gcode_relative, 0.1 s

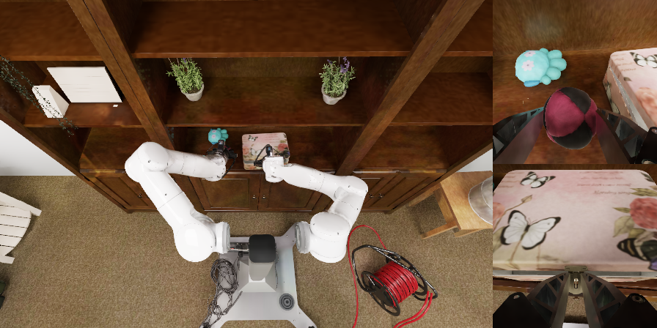R 466 -52 101, 58 3 -82, 5 -100 0, 14. L 531 165 121, 73 -9 -68, -11 -99 1, 46. Camera -187 41 1264, 49 1 -87, 0 -100 -1

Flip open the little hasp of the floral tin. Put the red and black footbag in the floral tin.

T1 G91 G1 X-0.3 Y-0.4 Z2.7 A-0.2 B1.0 C0.1 S0.0
T2 G91 G1 X0.0 Y0.0 Z0.0 A0.0 B0.0 C0.0 S38.0
